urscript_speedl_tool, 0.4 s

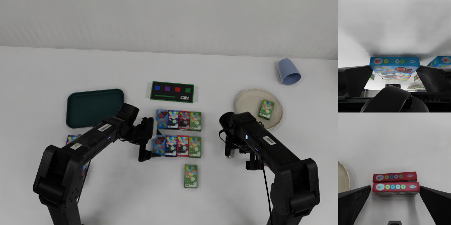R 357 837 295, 71 71 -3, -15 12 -98, 87. L -30 867 329, 71 70 -3, 5 0 100, 81. Camera 883, 1 88 48, 100 -1 0

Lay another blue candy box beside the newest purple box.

speedl(in_tool([-0.033, 0.006, 0.032, -0.19, 0.00, -0.18]), a=5) # right
rq_move(2) # right
speedl(in_tool([-0.004, -0.002, 0.006, 0.00, 0.00, 0.00]), a=5) # left
rq_move(0) # left
